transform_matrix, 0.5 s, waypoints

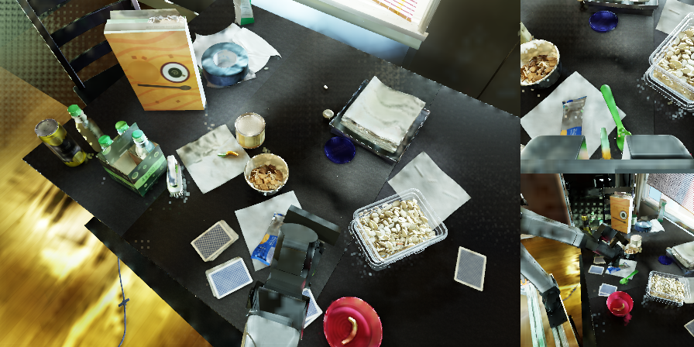R 346 -2 117, 71 -7 -71, -14 -99 -4, 6. Camera 148 1 805, 46 17 -87, 31 -95 -1
matrix: 0.694 -0.142 0.706 0.346 -0.131 -0.989 -0.070 -0.002 0.708 -0.044 -0.705 0.117; gripper: 0.006

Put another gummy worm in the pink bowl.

matrix: 0.648 -0.489 0.583 0.273 -0.361 -0.872 -0.330 -0.116 0.670 0.003 -0.742 0.093; gripper: 0.003
